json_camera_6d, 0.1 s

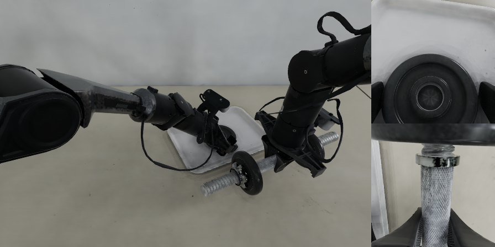R 196 83 465, 0 73 68, 41 63 -67, 24. L 98 36 605, 58 28 76, 56 54 -63, 100. Camera 446, -2 -75 -66
{"right": {"position": [0.196, 0.083, 0.465], "rotation": [0.914, -0.279, 0.296, 0.407, 0.625, -0.666], "gripper": 0.024}, "left": {"position": [0.098, 0.036, 0.605], "rotation": [0.590, -0.792, -0.155, 0.562, 0.541, -0.626], "gripper": 0.100}}

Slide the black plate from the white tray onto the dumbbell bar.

{"right": {"position": [0.196, 0.083, 0.465], "rotation": [0.915, -0.275, 0.296, 0.404, 0.626, -0.666], "gripper": 0.000}, "left": {"position": [0.098, 0.036, 0.605], "rotation": [0.590, -0.793, -0.155, 0.561, 0.540, -0.627], "gripper": 0.100}}
